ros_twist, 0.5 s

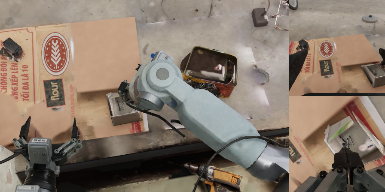R 510 54 85, 26 28 -92, -51 -77 -38, 3. L 418 223 263, 95 -13 -28, -15 -99 -4, 101. Camera 108 53 1078, 38 -5 -92, -14 -99 0

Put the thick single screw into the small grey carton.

right_twist: {linear: {x: 0.005, y: 0.006, z: -0.058}, angular: {x: 0.00, y: 0.00, z: 0.00}}
right_gripper: {position: 0.000}
left_twist: {linear: {x: 0.000, y: 0.000, z: 0.000}, angular: {x: 0.00, y: 0.00, z: 0.00}}
left_gripper: {position: 0.101}
